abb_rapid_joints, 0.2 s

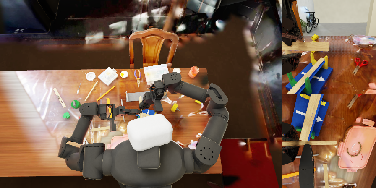R joints -77 -35 92 -94 8 -39 60, 327 17 170, -26 41 -87, -3 90 43, 9. L joints -5 40 -15 -102 -53 -68 -25, 300 34 164, 3 -90 -43, 0 43 -90, 29. Camera 28 25 1325, 33 0 -94, -2 -100 0
T_ROB_R: MoveAbsJ [-76.5,-35.0,91.8,-94.0,8.5,-38.8,60.3], vmax, fine, tool0;
T_ROB_R: g_MoveTo 8.9;
T_ROB_L: MoveAbsJ [-4.7,39.9,-14.7,-101.7,-52.9,-67.9,-25.1], vmax, fine, tool0;
T_ROB_L: g_MoveTo 28.6;

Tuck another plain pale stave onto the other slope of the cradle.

T_ROB_R: g_MoveTo 0.0;
T_ROB_L: g_MoveTo 34.5;
